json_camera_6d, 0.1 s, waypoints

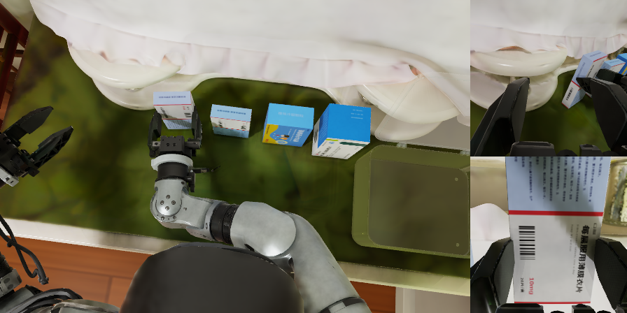R -102 -78 646, -2 -91 42, -100 2 0, 55. L -271 -52 562, 70 -67 26, 71 60 -37, 50. Camera 702, 0 -23 -97
{"right": {"position": [-0.102, -0.078, 0.646], "rotation": [0.007, 0.420, 0.908, -1.000, 0.018, -0.001], "gripper": 0.055}, "left": {"position": [-0.271, -0.052, 0.562], "rotation": [-0.084, -0.442, -0.893, 0.710, 0.602, -0.365], "gripper": 0.050}}

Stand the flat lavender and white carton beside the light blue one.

{"right": {"position": [-0.101, -0.076, 0.647], "rotation": [0.009, 0.429, 0.903, -1.000, 0.013, 0.004], "gripper": 0.047}, "left": {"position": [-0.270, -0.051, 0.562], "rotation": [-0.082, -0.441, -0.894, 0.712, 0.602, -0.362], "gripper": 0.050}}
